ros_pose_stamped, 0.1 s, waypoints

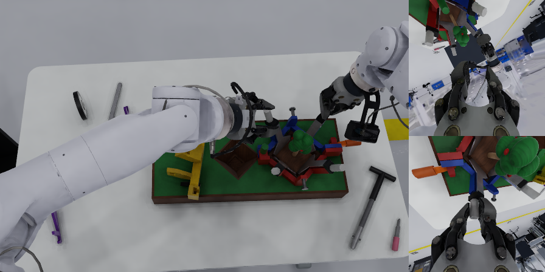R 558 -247 156, -4 31 -95, 5 95 30, 17. L 489 -81 278, 26 -74 -62, 89 -6 45, 34. Camera 139 72 1019, 39 -2 -92, -6 -100 0
right_pose: {position: {x: 0.5576, y: -0.2467, z: 0.1556}, orientation: {x: -0.024, y: -0.988, z: -0.154, w: 0.023}}
right_gripper: {position: 0.0166}
left_pose: {position: {x: 0.4889, y: -0.0806, z: 0.2781}, orientation: {x: 0.718, y: 0.544, z: -0.131, w: 0.414}}
left_gripper: {position: 0.0338}

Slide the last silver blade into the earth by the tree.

right_pose: {position: {x: 0.5539, y: -0.2450, z: 0.1477}, orientation: {x: -0.024, y: -0.987, z: -0.154, w: 0.025}}
right_gripper: {position: 0.0000}
left_pose: {position: {x: 0.4892, y: -0.0806, z: 0.2782}, orientation: {x: 0.718, y: 0.544, z: -0.131, w: 0.414}}
left_gripper: {position: 0.0356}
